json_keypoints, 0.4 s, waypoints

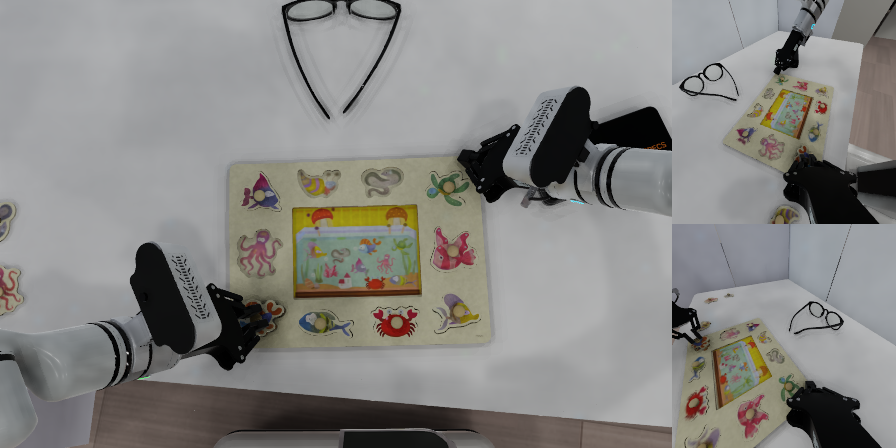R 422 -118 21, 33 57 -75, 87 -50 0, 0. L 232 126 31, 23 -50 -83, -90 -43 1, 12. Camera 151 2 852, 23 4 -97, 1 -100 -4
{"right": {"points": [382.3, -186.8, 111.7, 413.1, -113.5, 21.3, 430.4, -123.4, 21.3]}, "left": {"points": [204.1, 186.1, 131.2, 217.3, 119.1, 31.3, 246.1, 132.7, 31.0]}}

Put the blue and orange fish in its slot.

{"right": {"points": [379.7, -188.5, 108.8, 409.6, -116.0, 17.4, 427.0, -125.9, 17.4]}, "left": {"points": [205.1, 185.3, 132.6, 223.8, 120.4, 32.9, 242.0, 128.8, 32.8]}}
